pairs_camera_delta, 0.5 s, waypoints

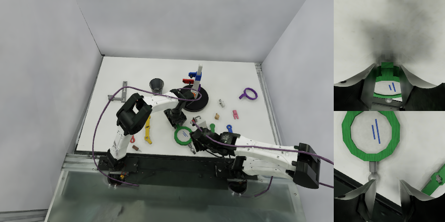R 164 161 887, -28 -6 96, 88 -42 23, 38. L 61 80 987, -3 43 90, 88 -42 23, 36. Camera 930, 0 -47 -88

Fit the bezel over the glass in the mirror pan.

R: position x=+70 y=-51 z=-15 rotation rx=-1.9 ry=-1.6 rz=-7.9 grip=+1 | L: position x=+8 y=-6 z=-40 rotation rx=-0.1 ry=-0.4 rz=+0.2 grip=+1
